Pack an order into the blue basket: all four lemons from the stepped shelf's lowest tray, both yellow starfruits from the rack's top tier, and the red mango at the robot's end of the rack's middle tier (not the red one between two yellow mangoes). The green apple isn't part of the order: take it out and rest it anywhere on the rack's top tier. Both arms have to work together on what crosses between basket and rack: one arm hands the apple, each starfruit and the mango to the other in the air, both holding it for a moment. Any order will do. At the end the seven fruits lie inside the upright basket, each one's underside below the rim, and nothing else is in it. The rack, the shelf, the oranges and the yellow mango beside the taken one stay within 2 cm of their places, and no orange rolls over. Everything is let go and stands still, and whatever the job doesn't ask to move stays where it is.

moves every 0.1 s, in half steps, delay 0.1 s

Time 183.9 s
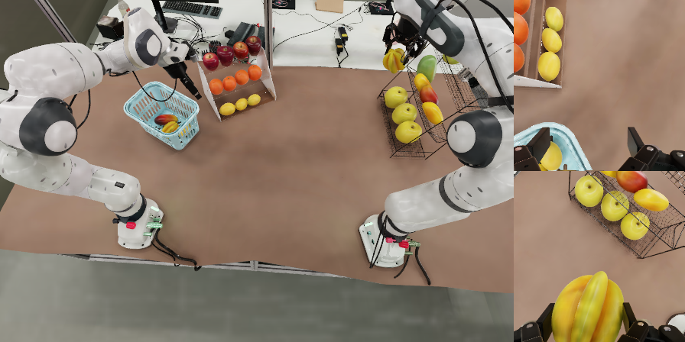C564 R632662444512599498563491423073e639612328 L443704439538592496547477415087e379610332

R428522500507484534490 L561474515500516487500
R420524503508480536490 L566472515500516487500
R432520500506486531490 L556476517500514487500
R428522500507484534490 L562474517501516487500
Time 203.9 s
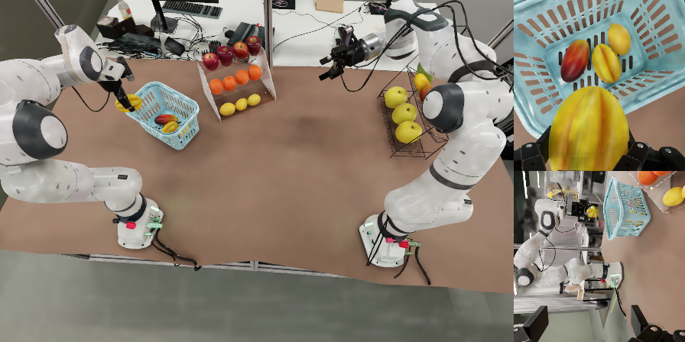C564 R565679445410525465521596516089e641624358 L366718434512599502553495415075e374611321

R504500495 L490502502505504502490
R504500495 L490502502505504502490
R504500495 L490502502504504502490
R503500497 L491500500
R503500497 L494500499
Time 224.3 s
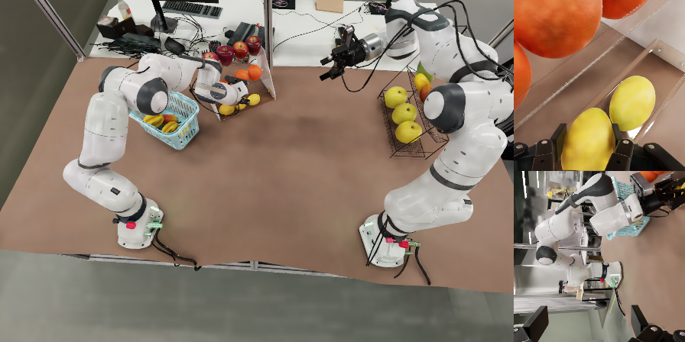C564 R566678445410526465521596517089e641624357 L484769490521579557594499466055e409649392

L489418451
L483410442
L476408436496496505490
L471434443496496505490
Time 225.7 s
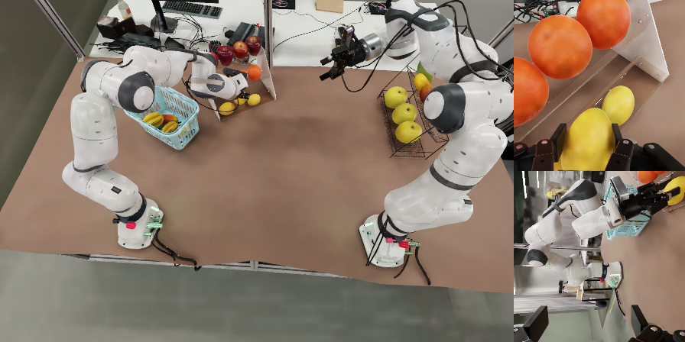C564 R566678445410526465521596517089e641624357 L485753484523579556594498466055e404638385

L487492476
L489494482
L492498490
L495500496
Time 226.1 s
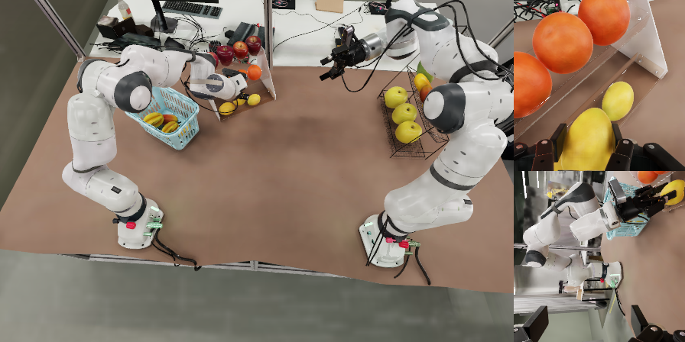C564 R566678445410526465521596517089e641624357 L484752481522580556594498466055e403636383

L497502497
hold
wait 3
L480482482501494503490
L461462465501490507490
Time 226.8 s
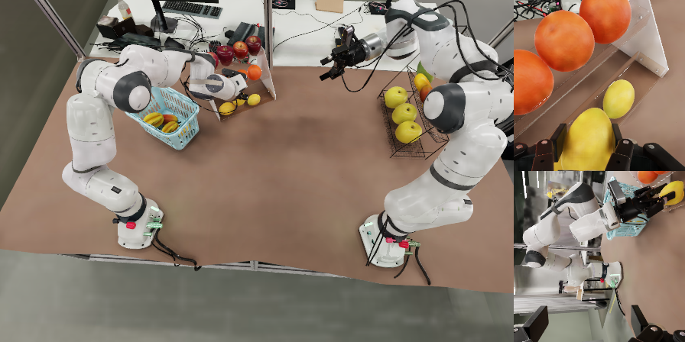C564 R566678445410526465521596517089e641624357 L483752481521580556594499467055e403634382

L438434443500486509490
L421412427499484511490
L409398419499484511490
L400396415499484511490
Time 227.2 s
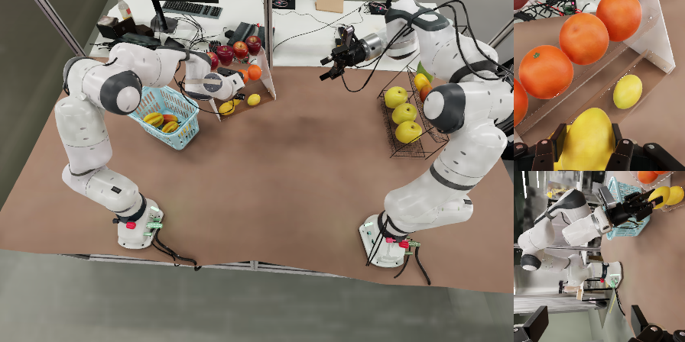C564 R566678445410526465521596517089e641624357 L476744475514581557596502473055e399627374

L392398414498484510490
L390404413498484510490
L387410416496486509490
L388414418495488506490
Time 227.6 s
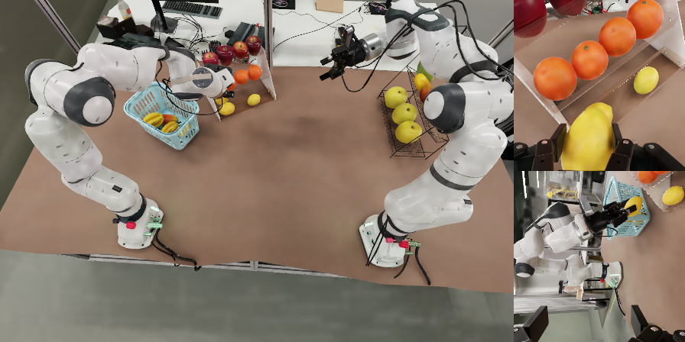C564 R566678445410526465521596517089e641624357 L462730463505583556598507481055e391616356

L394426428494490504490
L404436436494492504490
L412446447495494502490
L418454454494494499490
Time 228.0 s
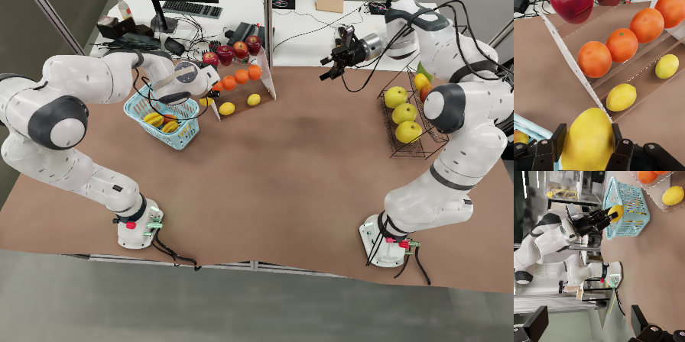C564 R566678445410526465521596517089e641624357 L446721452499586552599510486055e383611337

L421460455492496499490
L423462456493496497490
L425466457491498496490
L425468457491498496490
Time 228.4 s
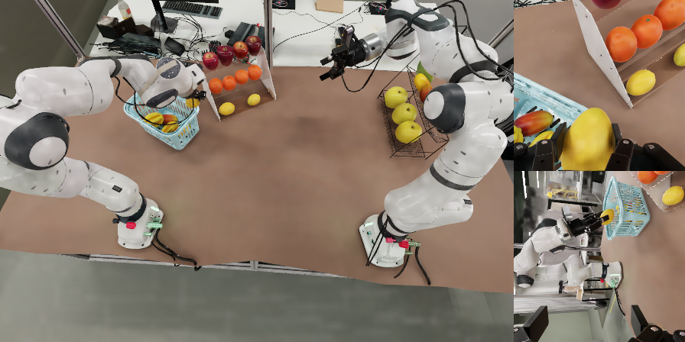C564 R566678445410526465521596517089e641624357 L432717445496588547599510489055e377611325

L427470458491498496490
L426474460489498495490
L426476460490500493490
L427478462488500492490
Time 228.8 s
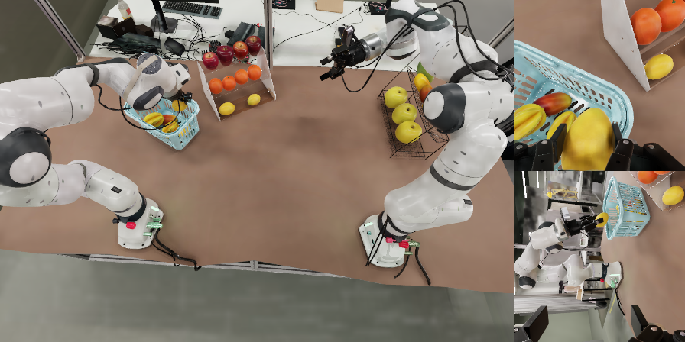C564 R566678445410526465521596517089e641624357 L419715438495592540599509491055e370612315

L427482462488500492490
L432482465488502492490
L442484469490502493490
L455482477492502494490
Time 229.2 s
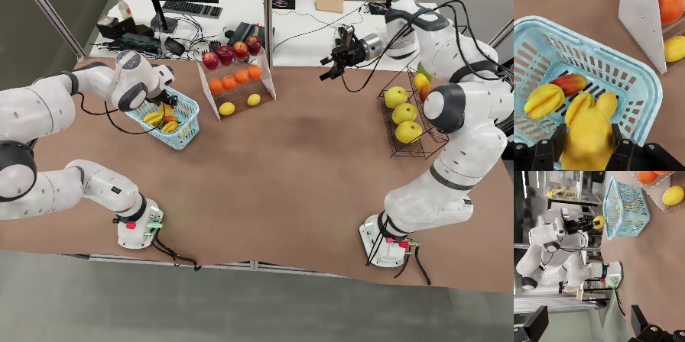C564 R566678445410526465521596517089e641624357 L406715431496595532599507491055e363615307

L465482484494502493490
L472482489496502494490
L476484496498500495490
L480484500498500495490
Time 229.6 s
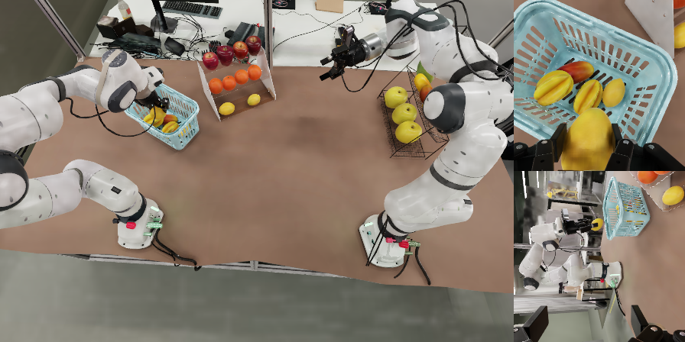C564 R566678445410526465521596517089e641624357 L399715426498596527599505491055e359617302

L483484503
L484484506499500497490
L483484508
L483482508499500497490
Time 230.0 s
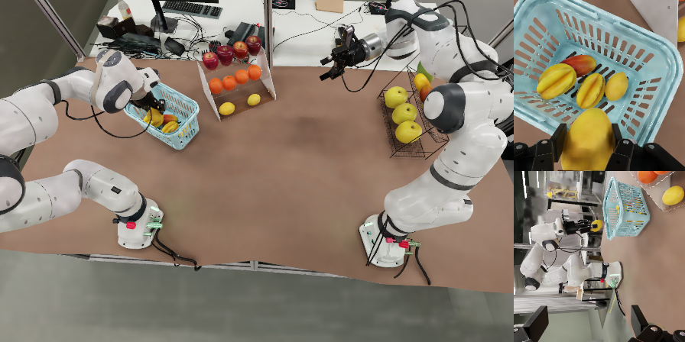C564 R566678445410526465521596517089e641624357 L396715424499597524599504490055e357619299

L484482510
L487482514
L493482516
L494482517
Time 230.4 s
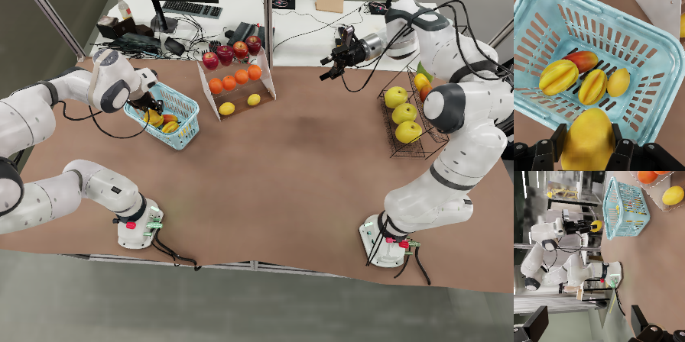C564 R566678445410526465521596517089e641624357 L395715423499597523599503490055e357619298

L496484518
L495484520
L495484520
L495482520
L495482520
L495482520
L495482520
L495482520
L497484521
L499486517
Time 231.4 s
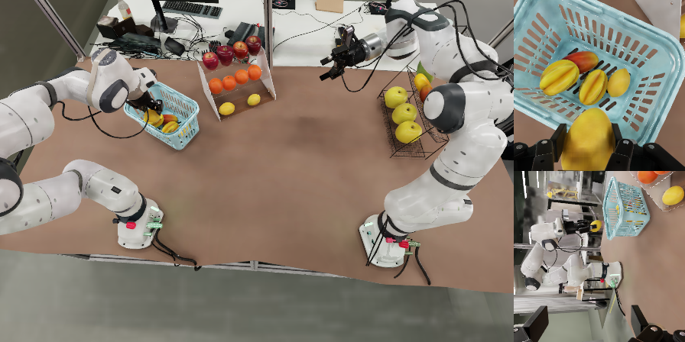C564 R566678445410526465521596517089e641624357 L394715423500597523599503490055e356620298

L500490513
L501494512
L502496510
L502496510
L502496510
L502496510
L502496510
L500498509
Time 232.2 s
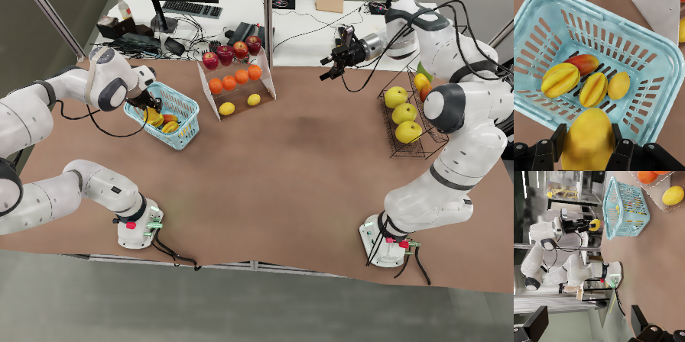C564 R566678445410526465521596517089e641624357 L394713424500597524600502490055e356620298

L501500507
L502502505
L500504504
L500504504
L500504504
L500504504
L500504504
L502502505
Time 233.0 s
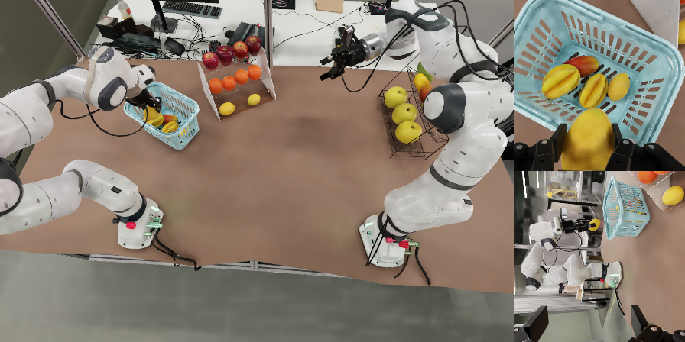C564 R566678445410526465521596517089e641624357 L394713425500597524600502490055e356620298

L502502505
L503500503
hold
hold
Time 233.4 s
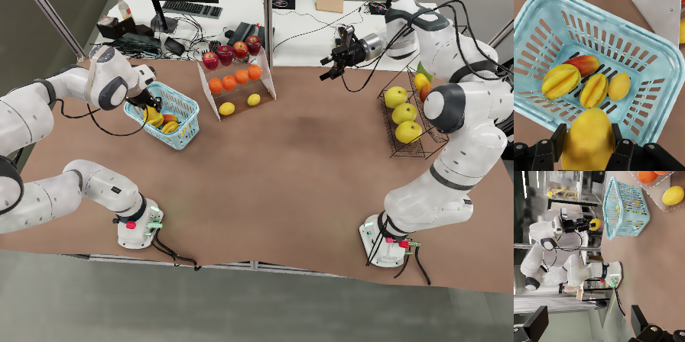C564 R566678445410526465521596517089e641624357 L394713425500597524600502491055e357619299

hold
L513516524
L523534546
L525542551
L529554562496500500490
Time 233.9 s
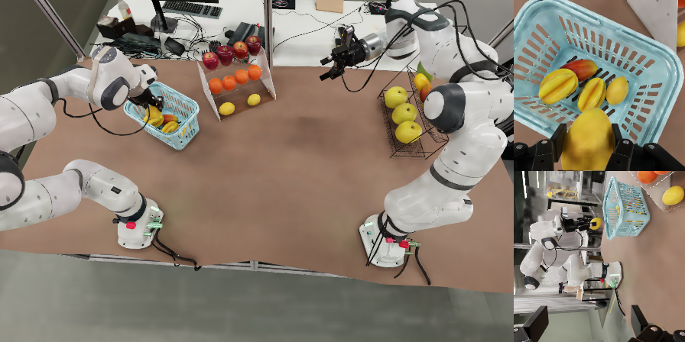C564 R566678445410526465521596517089e641624357 L396716429501597525599502489055e359617304

L529558571
L533562577
L526550563
L528552563495498498490
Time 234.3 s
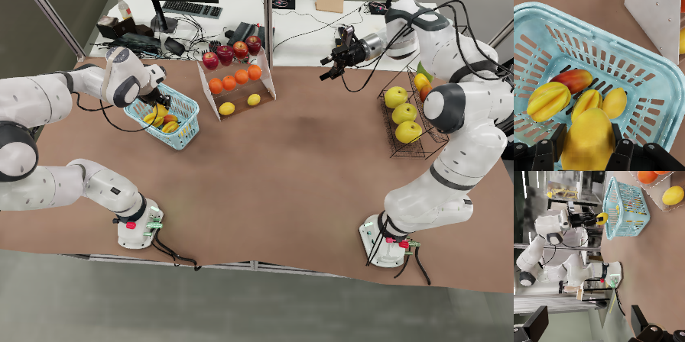C564 R566678445410526465521596517089e641624357 L399723437501597525599502488055e363613317

L529554566495498496490
L530558573494498493490
L524548559495498496490
L520562549495498496490
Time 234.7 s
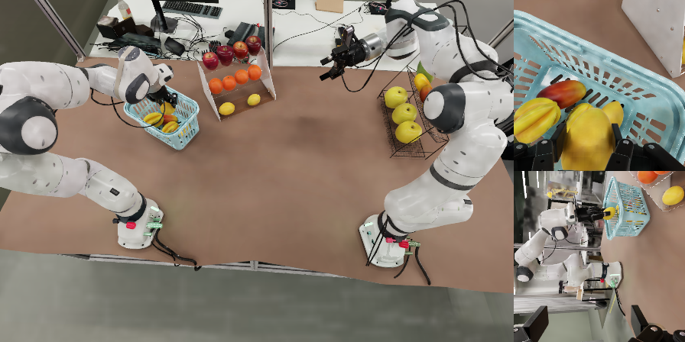C564 R566678445410526465521596517089e641624357 L403730446502597523599501489055e370611331

L516574538495500496490
L516586532496500494490
L510566522
L506564516
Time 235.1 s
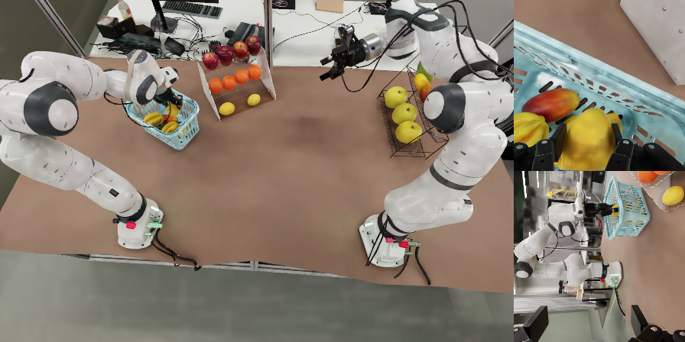C564 R566678445410526465521596517089e641624357 L405741451503598521599499488055e376611343

L505558509
L505556504
L504552502
L503546499
